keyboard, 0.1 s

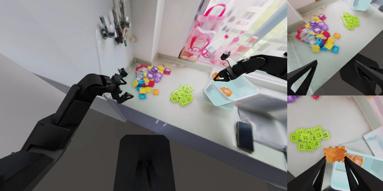R 459 364 342, -13 95 30, 86 -5 51, 47. L -83 369 253, 63 70 33, 46 1 -89, 99. Base. Camera 531, 1 86 51, 100 -1 0

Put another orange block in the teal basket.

R> d21 r2 s2 i1 e2 j1 x6
